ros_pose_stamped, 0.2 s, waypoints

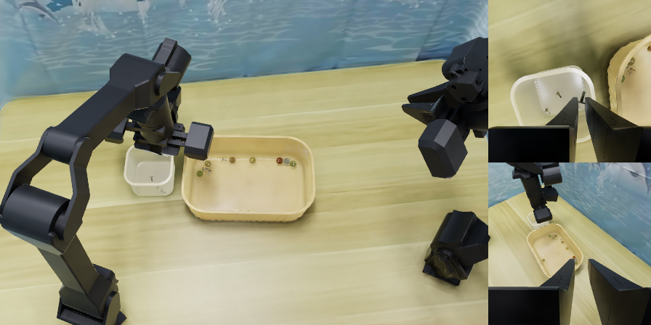R 120 -186 374, 55 57 -61, 72 -69 1, 13. L 271 167 89, 7 1 -100, -36 -93 -4, 5. Camera -226 89 935, 47 -7 -88, -16 -99 -1
right_pose: {position: {x: 0.1200, y: -0.1856, z: 0.3738}, orientation: {x: -0.824, y: -0.352, z: -0.409, w: 0.170}}
right_gripper: {position: 0.0128}
left_pose: {position: {x: 0.2713, y: 0.1667, z: 0.0893}, orientation: {x: -0.983, y: 0.182, z: -0.032, w: 0.013}}
left_gripper: {position: 0.0052}

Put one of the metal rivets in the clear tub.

right_pose: {position: {x: 0.1237, y: -0.1822, z: 0.3705}, orientation: {x: -0.829, y: -0.358, z: -0.396, w: 0.168}}
right_gripper: {position: 0.0142}
left_pose: {position: {x: 0.2736, y: 0.1809, z: 0.0703}, orientation: {x: -0.983, y: 0.181, z: -0.033, w: 0.014}}
left_gripper: {position: 0.0000}
